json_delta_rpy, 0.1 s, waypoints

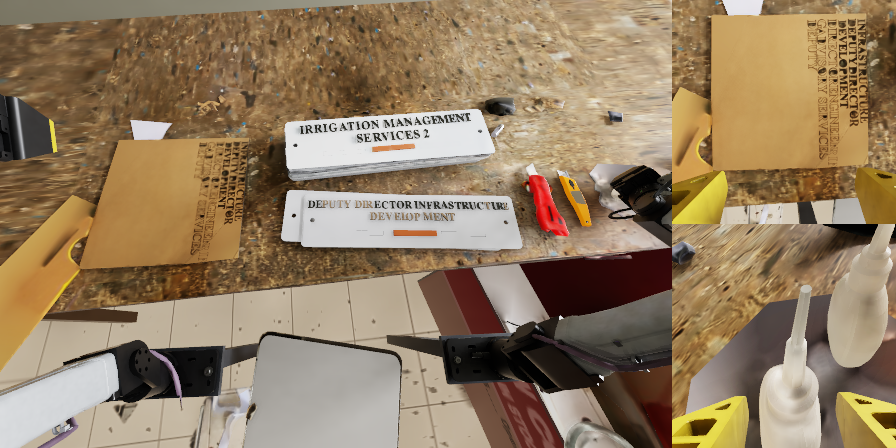R 323 -687 47, 56 -63 -54, -79 -60 -11, 43. L 275 360 304, 44 1 -90, 2 -100 -1, 67. Camera 60 -2 557, 37 -2 -93, -4 -100 1

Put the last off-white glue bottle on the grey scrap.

{"right": {"position": {"x": 0.9, "y": 0.5, "z": 2.8}, "rotation": {"roll": -0.2, "pitch": -0.3, "yaw": 0.3}}, "left": {"position": {"x": 0.0, "y": -0.1, "z": -0.2}, "rotation": {"roll": 0.2, "pitch": 0.0, "yaw": 0.3}, "grip": 0.72}}
